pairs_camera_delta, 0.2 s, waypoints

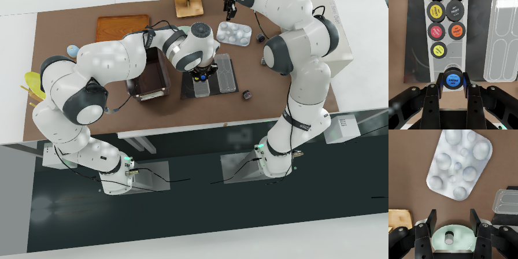R 165 -585 1147, -6 29 96, 19 94 -27, 57. L 43 -254 1100, 6 25 97, 99 -15 -2, 34. Camera 1086, -1 -28 -96

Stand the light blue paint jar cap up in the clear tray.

R: position x=-7 y=-6 z=+20 rotation rx=-0.2 ry=+3.3 rz=-0.5 grip=+1 | L: position x=+4 y=-1 z=+16 rotation rx=-1.7 ry=-2.2 rz=+0.7 grip=-33
